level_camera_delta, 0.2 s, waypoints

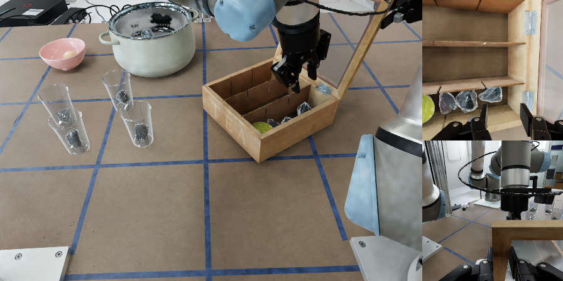R 333 294 621, -80 29 -52, -55 0 84, 24. L 192 414 582, 27 95 16, 80 -31 52, 47. Camera 534, -2 71 70, 100 3 0

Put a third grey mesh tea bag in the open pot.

R500500500500500500476 L510536496500500499499
